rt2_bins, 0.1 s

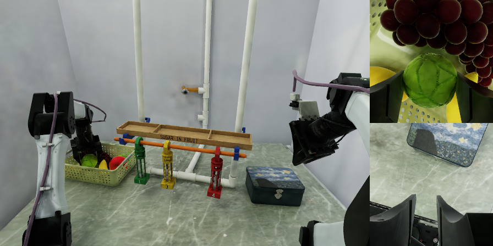R 181 -316 233, 65 19 -74, 29 -96 1, 25. L 457 443 43, 29 18 -94, 52 -86 0, 63. Camera -321 -11 520, 94 3 -35, 3 -100 0

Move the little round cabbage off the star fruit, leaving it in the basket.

0 128 128 128 128 128 128 182 128 128 128 128 128 128 87
